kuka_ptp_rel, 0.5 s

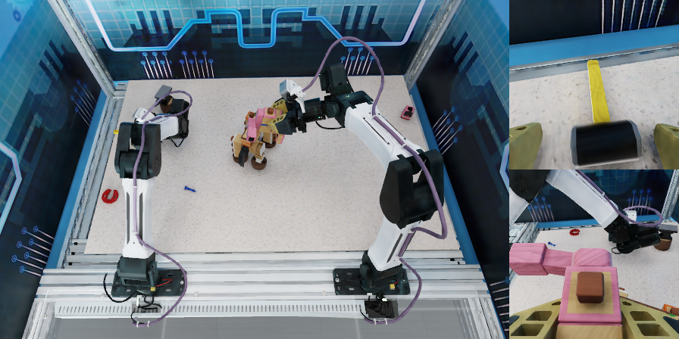R joints 16 103 87 -30 -65 -40, 369 -37 263, 1 95 -30, 100 -3 -7, 31. L joints -6 142 98 -27 -68 -69, 504 417 23, 20 91 -35, 97 -22 -1, 81. Camera -165 -2 933, 49 1 -87, -1 -100 -2

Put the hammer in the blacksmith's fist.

R: GRIP(17.4)
L: PTP_REL {A1 1.36, A2 0.37, A3 -0.80, A4 4.12, A5 0.51, A6 3.21}
L: GRIP(82.1)
